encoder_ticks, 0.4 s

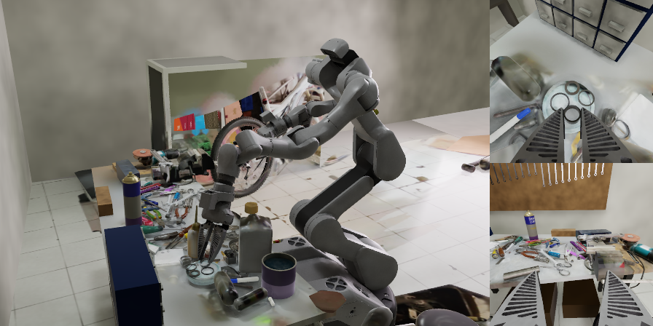R joints -128 4 8 -163 5 -18 6, 335 -265 180, 92 -2 -38, -2 -100 0, 119. L joints 2 -5 -30 -68 -15 73 47, 695 419 63, 38 32 -87, 63 -77 -1, 29. Camera 1030 1679 855, -33 -88 -34, -94 35 0
597,2095,2140,196,2105,1847,2117,119,2075,1989,1705,1278,1876,2884,2583,29

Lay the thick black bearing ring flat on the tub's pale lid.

597,2095,2140,196,2105,1847,2117,119,2073,1989,1705,1279,1875,2881,2582,25
